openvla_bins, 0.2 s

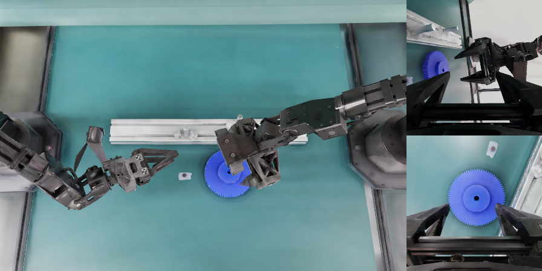R 79 73 889, -41 45 79, -36 -88 32, 74. L -71 47 823, 89 -35 28, 21 -22 -95, 73. Camera 943, 0 -33 -94

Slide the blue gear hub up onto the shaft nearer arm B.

128 128 128 128 128 127 255 132 130 137 121 133 101 253
